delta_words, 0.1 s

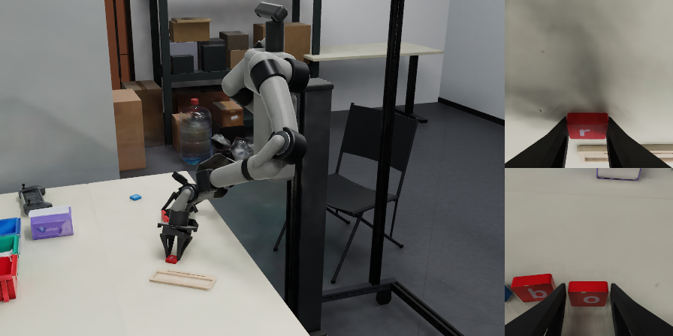R -287 802 1762, -84 37 -41, -44 0 90, 37. L -229 817 1489, -13 92 -36, 94 1 -33, 31. Base. Camera 830, 0 34 94, 100 0 0

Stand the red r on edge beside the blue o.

R open 8 L right 3 up 1 away 4 tipaway 1 ccw 1 close 31 B500500500
